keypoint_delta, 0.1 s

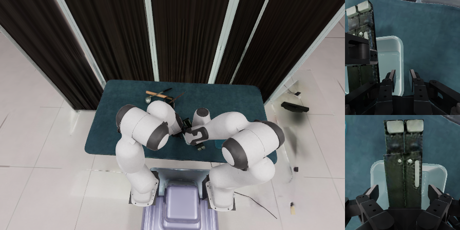R 160 1151 503, 0 100 1, -92 0 -38, 81. L 70 1176 508, 39 90 -17, -90 33 -29, 24. Camera 1229, -1 86 50, 100 1 0

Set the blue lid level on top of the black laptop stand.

R510466494492502496501498499 L497487504497501501505498504
